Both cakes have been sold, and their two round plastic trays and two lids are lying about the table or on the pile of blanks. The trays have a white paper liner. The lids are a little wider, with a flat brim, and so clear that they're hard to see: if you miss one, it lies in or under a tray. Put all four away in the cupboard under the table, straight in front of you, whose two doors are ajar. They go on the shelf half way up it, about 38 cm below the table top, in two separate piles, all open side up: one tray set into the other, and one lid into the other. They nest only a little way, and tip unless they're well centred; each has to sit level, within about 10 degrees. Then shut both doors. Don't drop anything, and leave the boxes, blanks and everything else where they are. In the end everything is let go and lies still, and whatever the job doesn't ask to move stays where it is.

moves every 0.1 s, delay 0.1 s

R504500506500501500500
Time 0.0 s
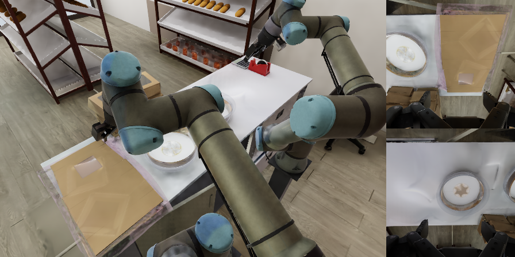C543 R569624502468589532428499431088 L440624373468588535428502431088

R515500521498505500500
R534501544496511500500
R556502564494517501500
R580506578492522501500
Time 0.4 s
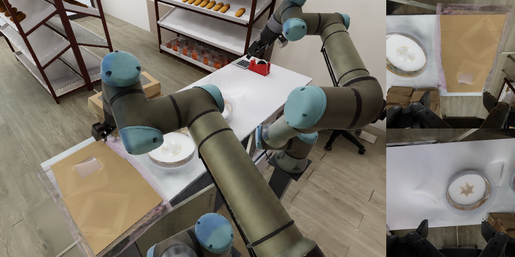C543 R577624512470590532422497437088 L440624373468588535428502431088

R603510584492526502500
R626517581491528503500
R587513550494519502500
R597516541494519503500
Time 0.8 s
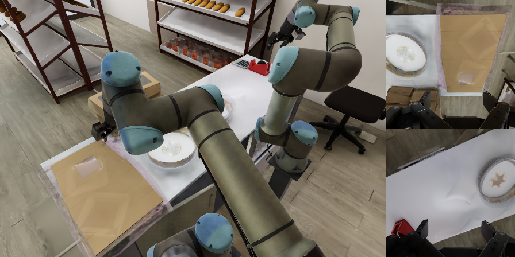C543 R615628540478593531407489465088 L440624373468588535428502431088

R618523535493522504500
R606521530494519504500
R605523517495518504500
R614527507495519504500
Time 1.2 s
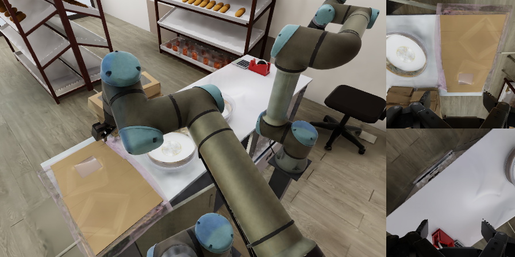C543 R652636551481594528402483490088 L440624373468588535428502431088

R602524505496517504500
R589524495496515503500
R584524489497514503500
R598529484496517504500
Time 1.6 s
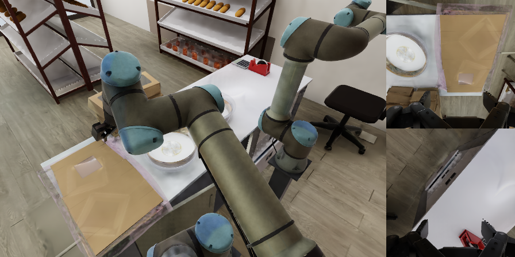C543 R693646551483595527404478515088 L440624373468588535428502431088

R559518487498510503500
R526508494499504502500
R506502499
hold
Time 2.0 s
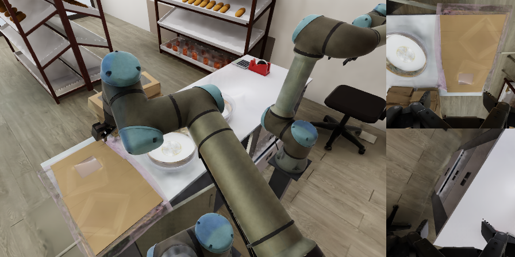C543 R707651547482595527406476523088 L440624373468588535428502431088

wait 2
L501503504
L505513514499500498500
L512528529498500496500
L521545543496500493500
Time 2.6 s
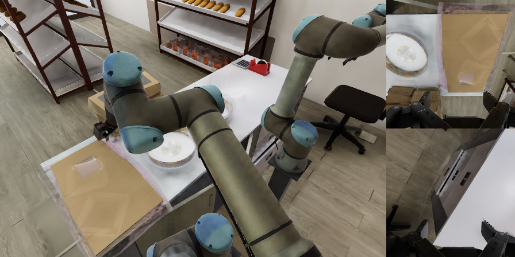C543 R707651547482595527406476523088 L441626376469589535428502431088

L532559553495500492500
L543570558493499492500
L555579557492499493500
L565585552491499494500
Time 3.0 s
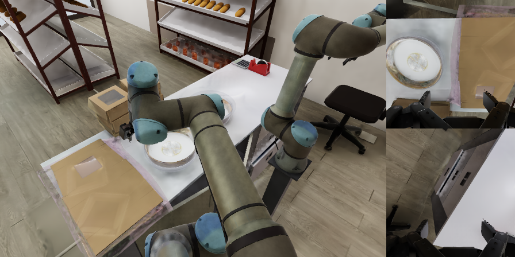C543 R707651548482595527406476523088 L454647395478593529428505430088

L574590542490499495500
L579591530490498497500
L580590516490498499500
L576586503491498502500
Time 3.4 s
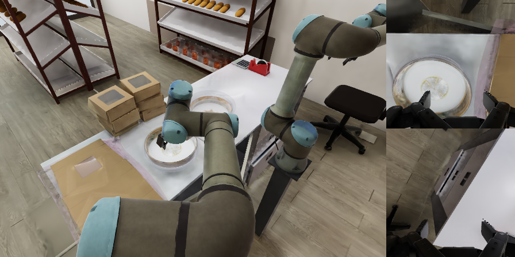C543 R707651548482595527406476523088 L481679410483597517430500429088

L569580492491498504500
L560571483493498505500
L550562477494499505500
L539551475496500506500
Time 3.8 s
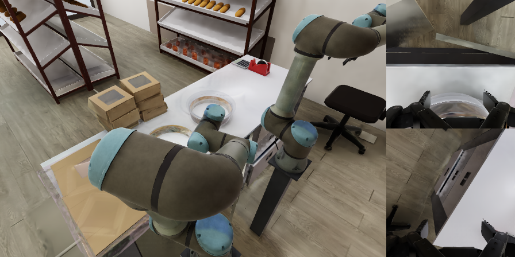C543 R707651548482595527406476523088 L508710406478597506432489427088

L528541477497500506500
L519529482499500505500
L510518488
L504508494
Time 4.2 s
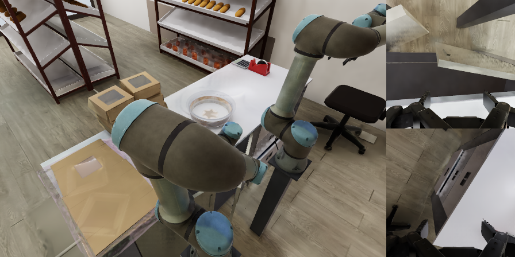C543 R707651548482595527406476523088 L516721400472596504433484428088

L500503498
hold
hold
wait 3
L498506500500500500460
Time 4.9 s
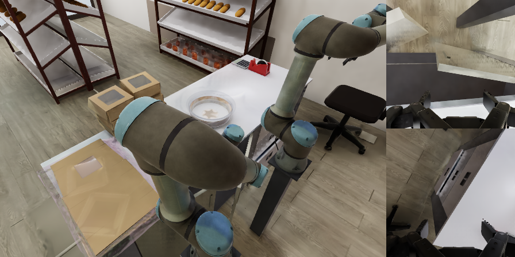C543 R707651548482595527406476523088 L516722399472596504433484428088

L498512501500500500460
L497516501500500500460
L497516502500500501460
L497516502500499501460
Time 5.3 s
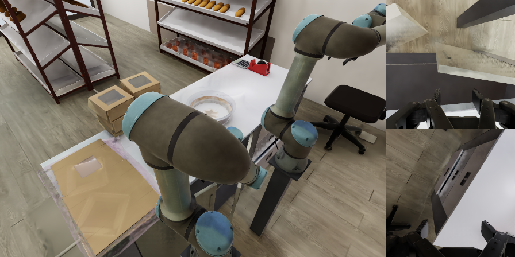C543 R707651548482595527406476523088 L516726399472596504433484428052

L497516502500499500460
L498516500500500500463
L499516499500500500479
L500516499500500500492
